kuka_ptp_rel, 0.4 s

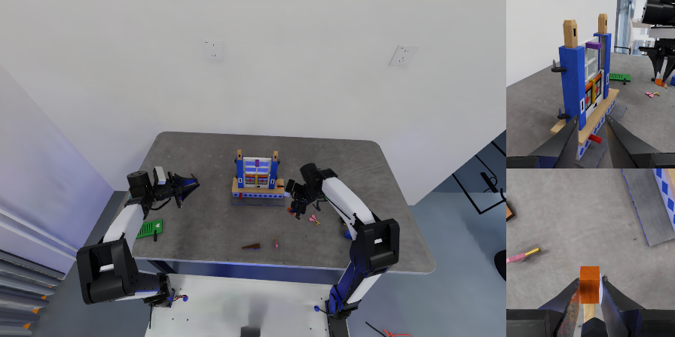R joints 18 98 81 -64 -19 -52, 317 -151 130, 0 34 -94, 94 -32 -12, 15. L joints 17 78 47 1 76 30, 342 229 243, 49 -86 -14, -87 -49 1, 22. Camera -105 -5 890, 64 3 -77, 5 -100 1

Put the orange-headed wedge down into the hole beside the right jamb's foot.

R: PTP_REL {A1 -7.09, A2 3.92, A3 3.50, A4 2.76, A5 -15.98, A6 -10.04}
R: GRIP(0.0)
L: GRIP(23.2)
